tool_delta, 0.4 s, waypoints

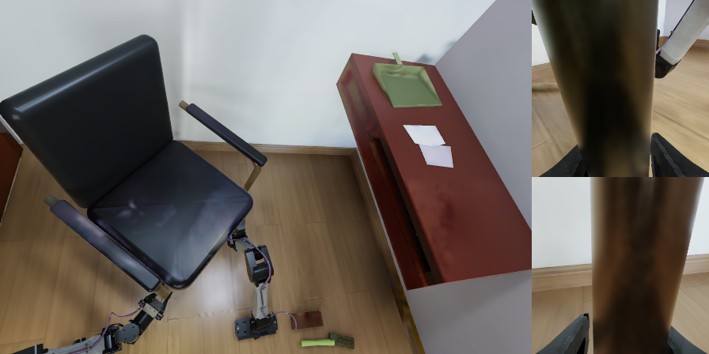R 210 1285 630, 7 -7 100, 100 0 -7, 39. L -69 1226 152, 53 3 85, 85 5 -53, 36. Camera 1460, 23 84 50, 96 -26 0

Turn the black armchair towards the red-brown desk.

R493431512518499500498 L511550516494502496498
